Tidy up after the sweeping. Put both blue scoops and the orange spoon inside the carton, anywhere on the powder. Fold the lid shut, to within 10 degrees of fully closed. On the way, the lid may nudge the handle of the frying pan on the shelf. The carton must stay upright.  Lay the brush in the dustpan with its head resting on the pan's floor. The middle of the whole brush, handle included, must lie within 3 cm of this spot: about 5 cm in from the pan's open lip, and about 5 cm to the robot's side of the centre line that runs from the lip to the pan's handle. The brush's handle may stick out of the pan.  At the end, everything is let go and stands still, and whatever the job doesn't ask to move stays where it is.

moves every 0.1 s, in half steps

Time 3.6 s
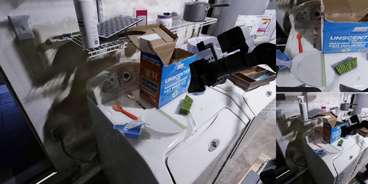C535 R552579372454564562580499560073

R481512507500498500500
R461524516500496500500
R421550531498492499492
R390576545495488497492
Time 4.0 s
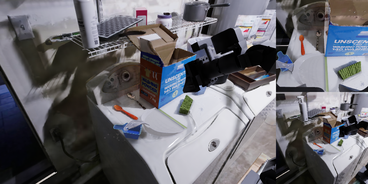C535 R545582374451563560577499563065

R368594557493488496482
R360592564495488497492
R356578567501490502481
R356566567503490505495
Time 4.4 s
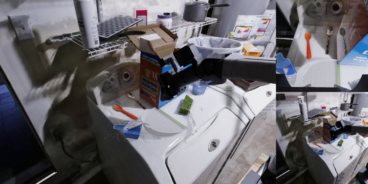C535 R524599382449569552571500570041

R358564566503490505487
R360568564503490503500
R362576559500488500500
R365582554499488498500
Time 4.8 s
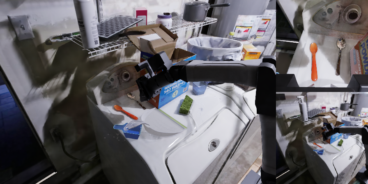C535 R501610393446568549567500574034

R381578544497488497500
R399574535497488497500
R429564521497488495500
R449560509494490491500
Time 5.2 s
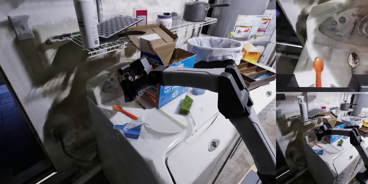C535 R484617401442565549564500577034

R476552496493492489500
R490546486491494490500
R503544479491494488500
R503542481491494488500
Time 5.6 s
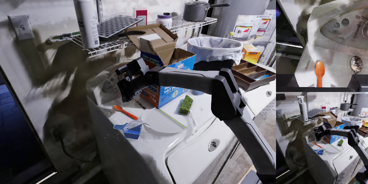C535 R482618402442566548564500577034

R502540483491494490500
R502540483493494489500
R502542485494496491500
R503534487494496493500
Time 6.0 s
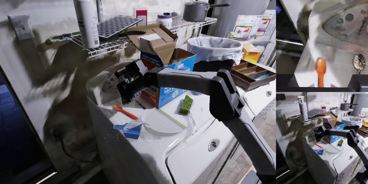C535 R482621401443568545562500578034

R504520493
R505510497
R504506501
R504504501
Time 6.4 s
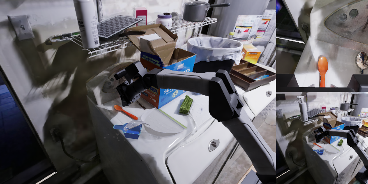C535 R482622400443569544561500579034

R503502503
R503502503
hold
R501496504
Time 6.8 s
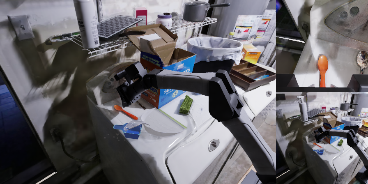C535 R482623399443570543561500579034

R499494504
R499494504
R499494502
R499494502
R499494502
R487508512
R475520521
R467536525
R473548524
R483550515
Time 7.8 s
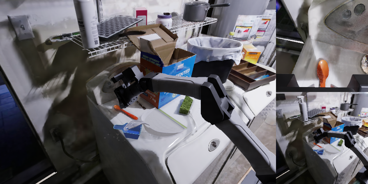C535 R478630402443570543561500579034

R487542512
R486528510
R485518512505502505500
R486516510505502505500
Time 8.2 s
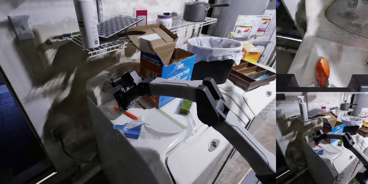C535 R477635403444570543561500579034

R492522508
R500524506
R501522504
R501518504
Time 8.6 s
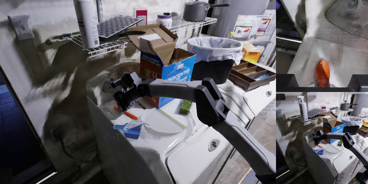C535 R477636404443569544561500579034

R499514504
R502514506499502498495
R501516504499502498495
R501514504499502498495
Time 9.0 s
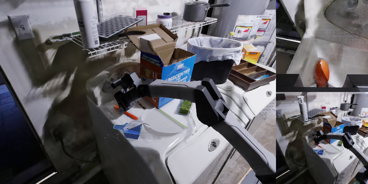C535 R477637404443569544561500579027

R498508501500502500492
R501508502500502500492
R500508500500500500492
R501508498498500499493
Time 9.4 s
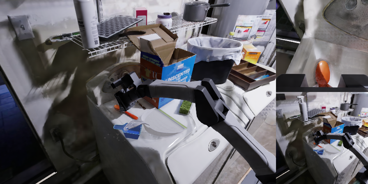C535 R477637405443569545562499579016

R501508498498500499492
R501508498498500499494
R503508497498500499495
R503508497498500499495
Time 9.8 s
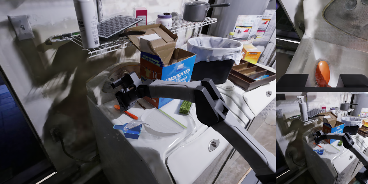C535 R477637405443569545562499579012

R503508497498500499506
R501508496
R501506496
R503508497
R503508497
R501506498
R501506496
R501506496
R501506498
R503506497
R501506498
R501506498
R501506498
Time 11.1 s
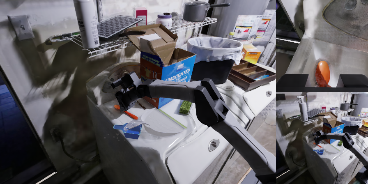C535 R477637405443569545562499579012

R501478498501500502490
R501448498503500505490
R507410496506502509490
R513374495509504510490
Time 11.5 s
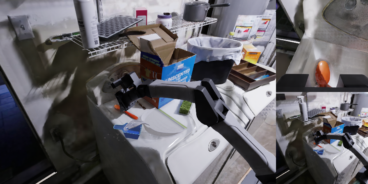C535 R477637405443569545562500578012

R527334491512506515490
R535292491518510520490
R546244492528516530490
R552210495537520540490
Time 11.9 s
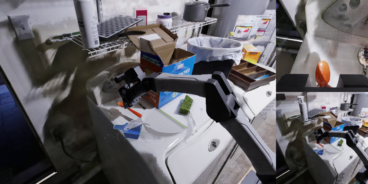C535 R483624399445570545564501577012

R568202492545526544490
R578210492551530546490
R585224494556532549490
R594238496558534549490
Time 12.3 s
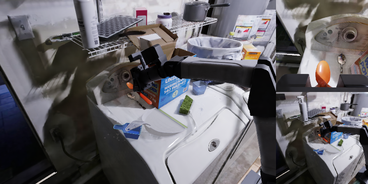C535 R495595395442555561572500569012

R604246502558538549490
R609248507560540548490
R611262531557544545490
R616282555554548542490
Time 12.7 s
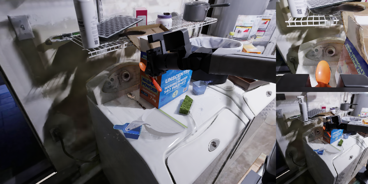C535 R508572396446533578582498557012

R619304593546552535490
R621322615539554531490
R610334626532554529490
R594354628528552528490
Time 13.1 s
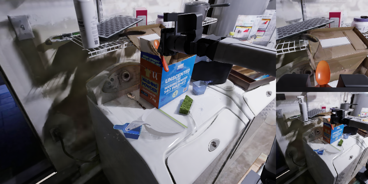C535 R522555416465517592594502535012

R580398617521550524490
R572436607514548521490
R568478600509554518490
R567500598509562520490
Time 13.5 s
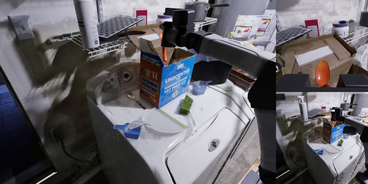C535 R528556438487513598599507512012

R564530578504562515490
R561550560499558511490
R559550536493546506490
R555538521490536503490
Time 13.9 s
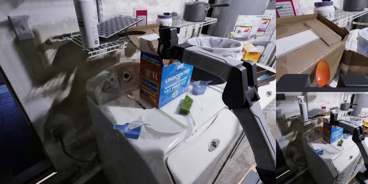C535 R532579449510523597599505489012

R550512508492524500490
R542494503494516502490
R535484501496510499490
R530484503496506499490
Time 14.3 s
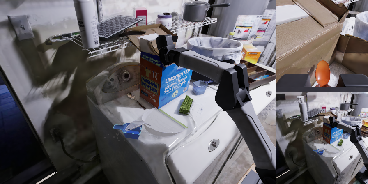C535 R536591451517534593599499483012

R525488502493500498490
R521492503493496496490
R517486502493494498490
R514478505497492497490
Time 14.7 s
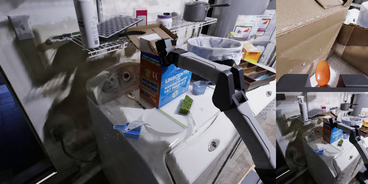C535 R537598451516542590599494485012

R516472504499494498490
R518468504
R522466505
R524464504
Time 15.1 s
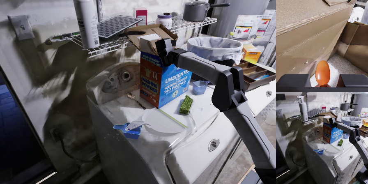C535 R536599451513543589599495488012

R524464504505502497514
R526462506505502497514
R524464504506502498513
R524464504506504498500
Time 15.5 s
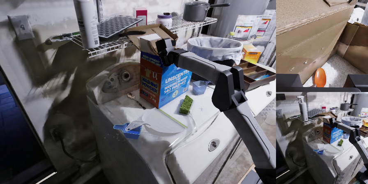C535 R537599451514543589599492489027

R519466503506504500500
R511466501505502503500
R503468497505502503500
R497470495505500503500
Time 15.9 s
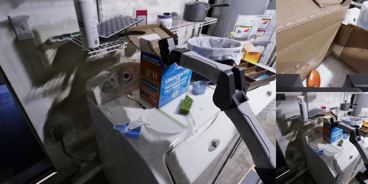C535 R541598452516544589599491487026

R488470495507500504500
R484470494507498504500
R486472495507498504500
R491478498505500505500
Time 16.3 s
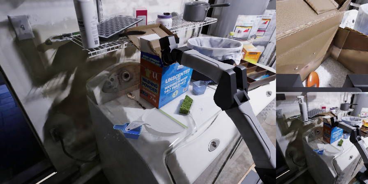C535 R541595452516542589599492486026

R489490499
R490504501
R488506501
R490506503
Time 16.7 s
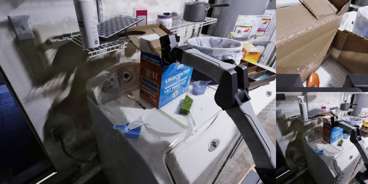C535 R541594452515542590599493486026

R492508502
R495506503
R497506505
R499508504
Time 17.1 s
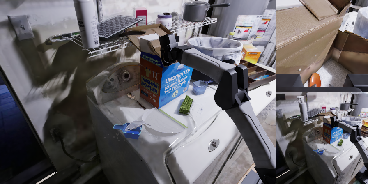C535 R540593452515541590599494486026

R499510504
R501518502
R501518502
R501518502
R494488500501490496500
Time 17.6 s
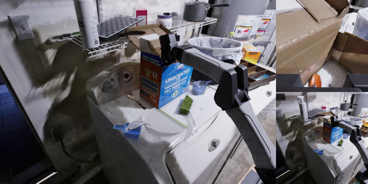C535 R540593452515540590599495486026

R485456498505478497500
R477430492507468496500
R473410484509458496500
R478394471510456497500
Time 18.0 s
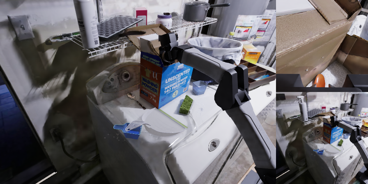C535 R537591452505541591600492498026

R484378461511456501500
R491374451511456503500
R495380441509454504500
R504400427502454501500
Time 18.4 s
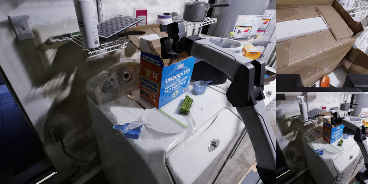C535 R534577445486538591598494517026

R514412418499454502500
R522428403494454502500
R528440387490452501500
R528456369485450500500
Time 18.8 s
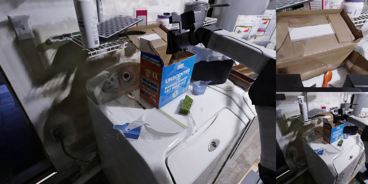C535 R537567432468539586593498535026

R522468356482446501500
R502496342475442498505
R482522335470440497505
R447564344465440495509
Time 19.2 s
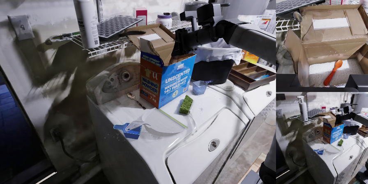C535 R538564413449546573583503556031

R421596355463440491505
R393608369464442491508
R386606381469448492505
R383602400473454493508
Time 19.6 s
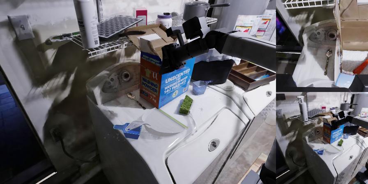C535 R521578394435558549566511574039

R381610415475458490505
R373616424477462490500
R367612427477464492500
R366594430482464494500
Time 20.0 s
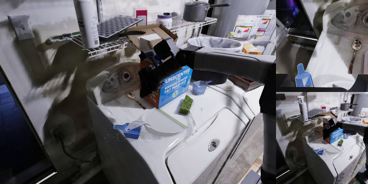C535 R501599382433569527551517584043

R365574434485466498500
R380556443487470499500
R397550446489474499500
R428542453488480495500
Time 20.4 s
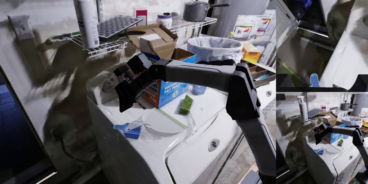C535 R479611374431571513538520590043

R450538459488484493500
R478522471490490494500
R499510480491492496500
R510502483491494496500
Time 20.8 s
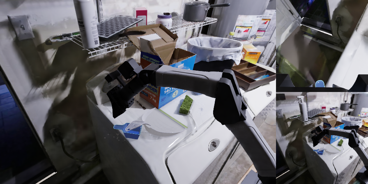C535 R474615371432573509535521591043

R509500487493496498500
R508498490494496500500
R508500490494496500500
R508502492496496499500
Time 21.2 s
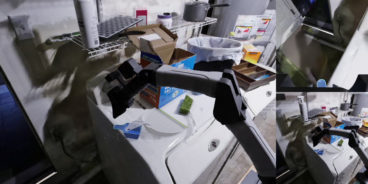C535 R474614370432573507534523591043

R506502492
R505502495
R505500497
R504500499
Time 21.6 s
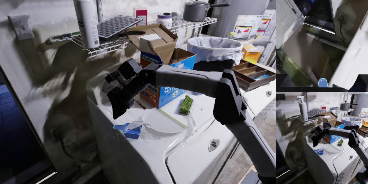C535 R474615370432573505533524591043

R504500499
R502496501
R501494502
R499490502
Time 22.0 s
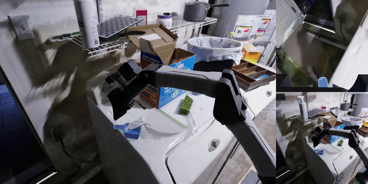C535 R475616369433574505533525591043

R499490502
R494508500499500496500
R489526499498498492500
R485548498497498488500
R482576496496498485500
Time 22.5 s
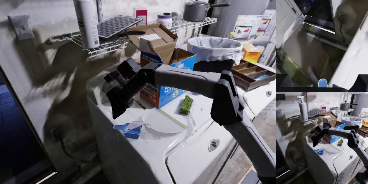C535 R474615370433574505533524591043

R489594488492498479500
R490594484492498479500
R492574486496498485500
R494552491499500490500
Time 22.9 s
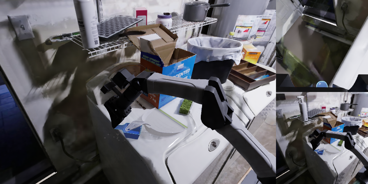C535 R473627367439579500533526591043

R494532500503500495500
R494526502
R495526503
R495526503
R495526503503502495495
R495526503503502495495
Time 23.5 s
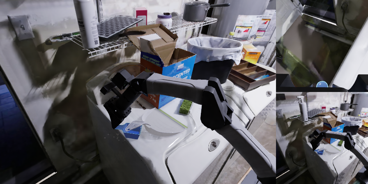C535 R473627367440580500534525591038

R494526502503502495495
R494520502501500498492
R492506502502500499492
R493494504503500503492
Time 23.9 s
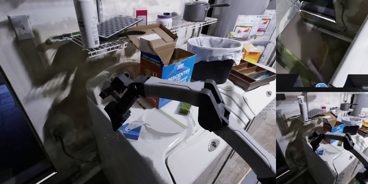C535 R472632367442582500535524591027

R495488505501500504492
R499490502501500502495
R498492501501500502492
R500492500501500502495
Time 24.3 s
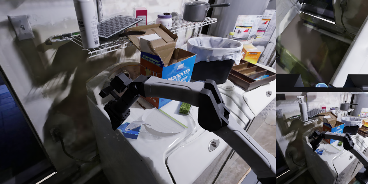C535 R472631368441581501534524591025

R502496499500500500495
R502496499500500500506
R502496499
R502496499
R502496499
R502496499
R502496499
hold
R502496499
hold
R502496499
R502496499
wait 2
R491480506502502508490
R483462515504504514490
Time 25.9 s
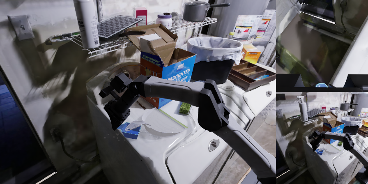C535 R472631368441581501534524591025

R469444525508506523490
R459426532510510530490
R449416534512514536490
R447416533512520538490
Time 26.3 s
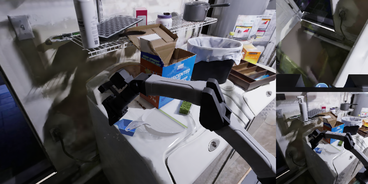C535 R467624370433574506534523591024

R447424528512526536490
R446436524513530534490
R444424525515540535490
R441408518518546539490
